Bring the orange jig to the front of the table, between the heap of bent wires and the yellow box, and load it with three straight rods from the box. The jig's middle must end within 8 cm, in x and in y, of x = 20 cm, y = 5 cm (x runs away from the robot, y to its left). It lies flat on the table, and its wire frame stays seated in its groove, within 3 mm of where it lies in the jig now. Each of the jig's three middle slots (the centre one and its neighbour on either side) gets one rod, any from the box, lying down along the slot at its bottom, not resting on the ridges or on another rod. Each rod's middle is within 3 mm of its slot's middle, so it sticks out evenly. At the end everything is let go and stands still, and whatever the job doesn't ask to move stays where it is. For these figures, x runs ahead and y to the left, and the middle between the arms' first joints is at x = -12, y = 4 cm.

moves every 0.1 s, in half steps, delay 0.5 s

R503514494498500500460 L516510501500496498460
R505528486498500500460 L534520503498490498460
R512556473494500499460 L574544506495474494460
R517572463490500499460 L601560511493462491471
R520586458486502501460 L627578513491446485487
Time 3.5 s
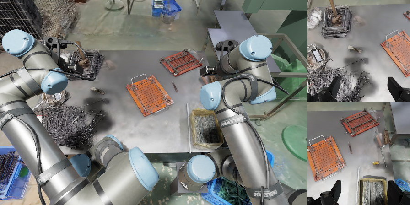C555 R573636387498586551600501502087 L407638388502587549600499497088

R512554473492502501462 L587554510495460490495
R513556471490502499476 L596558508493452487500
R513566467488500499491 L603564511489440485500
R520592454482500498500 L637584512486422479500
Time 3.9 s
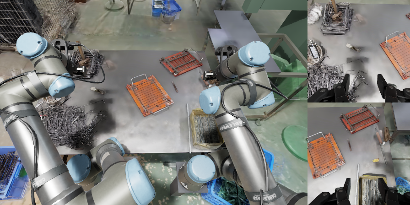C555 R575645383498588548600501502044 L418644389498588547599496511047

R520590456482502500500 L627578513486420479500
R520590456480502500500 L626574511488422479500
R520590456478502500500 L621572513488422481500
R520590454478500500500 L622572511488422481500
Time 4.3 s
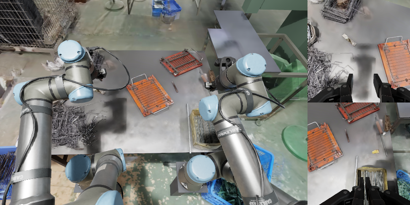C555 R577657377499591542600501501006 L437656391491591541590489543042

R520592454480502498500 L623572513488422481500
R520592454480502500500 L626574511488422479500
R518590455482502500500 L632578511488422479500
R520590456482500500500 L635580512486422479500
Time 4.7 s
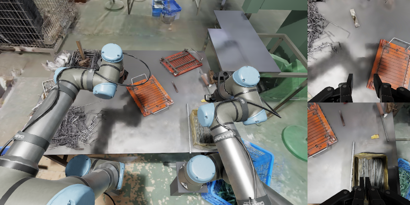C555 R580672370499595532600501500006 L458669393487595529560485578042

R518590455484500499500 L643586515488424481500
R520590456484500499500 L649590515488426481500
R517580461488502499500 L632604511491442485500
R517572465490502499500 L608614509493456487500
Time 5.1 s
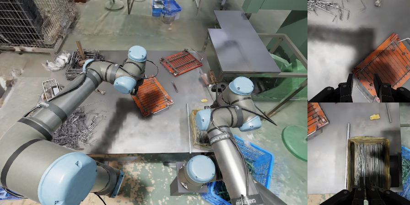C555 R584691360499599517600501499006 L483684395489599513507488599042

R510550477494502499500 L566612506496478496500
R508536483 L540606503496490498500
R503516492 L514576501
R502508496 L506554499
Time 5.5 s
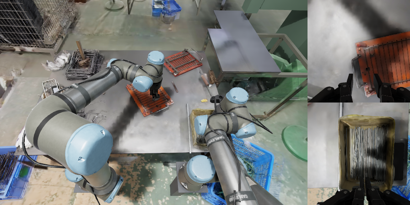C555 R588707352500600507600500499006 L509700397498600502460497592042

L502524498
L502512498
hold
hold
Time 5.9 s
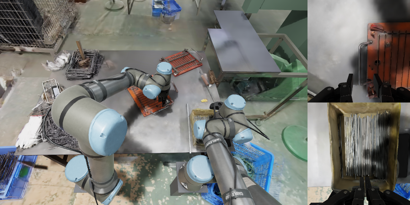C555 R589714349500600505600500498006 L519719399500600500452500588042

hold
R498508518 L500520498
R497518534 L500536498
R494536568 L498560496
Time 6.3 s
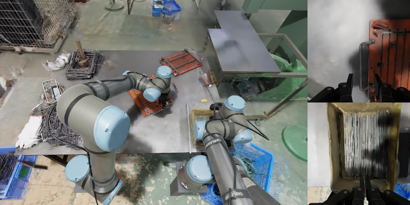C555 R589714349500600505600500498006 L519722398500600500452500588042

R490546587504500500500 L498568496
R489554603 L498562496
R489552603506502501500 L500544496
R493550582 L500522498500500500460
R493548562504502500500 L500510498500500500460
R495546536 L498502498500500500460
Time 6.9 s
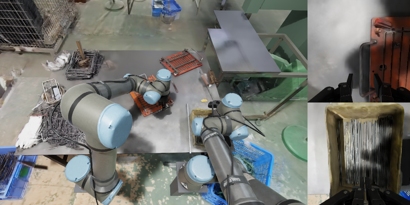C555 R589720359500600505600500498006 L519731398500600500452500588042

R496546524 L498502498500500500475
R499542508 L500500500500500500491
R500536504 L500500500500500500493
R500520500 L500500500500500500493
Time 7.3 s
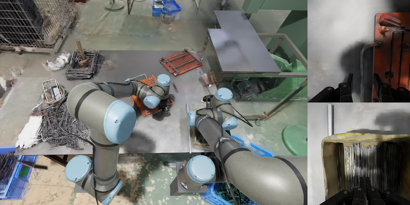C555 R587729374500600508600500497006 L519736398500600500452500588025

R500508500 L500500500500500500493
hold
hold
R500502500 L500492498498502500493
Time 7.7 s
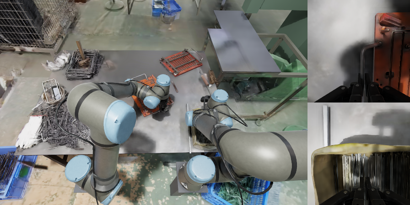C555 R587737378500600509600500497006 L519736397500600500452500588008

R500506500 L498484498496502498493
R500508500 L497478484494504497493
R500508500 L496476476494506495493
R500506500 L492482449496510498493
R500506500 L488488433498514498493
